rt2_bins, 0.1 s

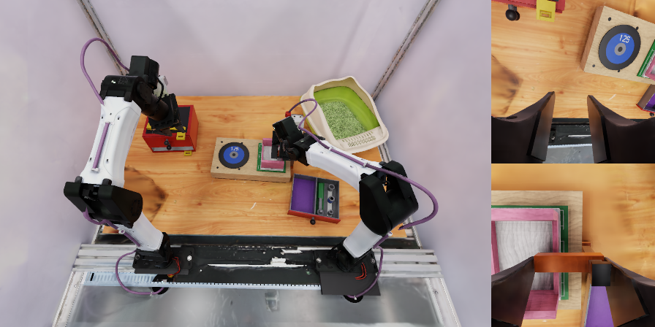R 372 -128 101, 65 -5 -76, -6 -100 2, 75. L 347 254 272, 43 -11 -90, 18 -96 20, 39. Camera -115 11 854, 50 2 -86, 2 -100 -2

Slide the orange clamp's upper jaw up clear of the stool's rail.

0 129 128 132 128 128 128 156 128 128 128 128 128 128 137
